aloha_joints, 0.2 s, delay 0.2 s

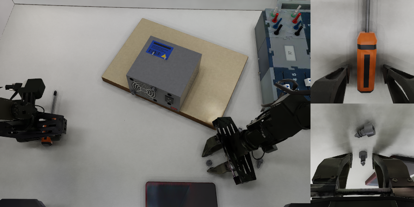R joints 17 19 57 71 32 26, 189 -115 18, -12 49 -86, -97 -25 -1, 32. L joints 4 14 56 0 12 2, 257 307 16, 13 0 -99, 1 -100 0, 49. Camera 22 -6 677, 44 4 -89, 2 -100 -4
[0.074, 0.248, 0.979, -0.007, 0.214, 0.032, 0.69, 0.305, 0.334, 0.996, 1.235, 0.559, 0.458, 0.46]

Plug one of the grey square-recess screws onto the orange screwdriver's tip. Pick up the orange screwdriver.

[0.075, 0.248, 0.979, -0.008, 0.214, 0.033, 0.70, 0.311, 0.342, 0.994, 1.241, 0.557, 0.448, 0.45]
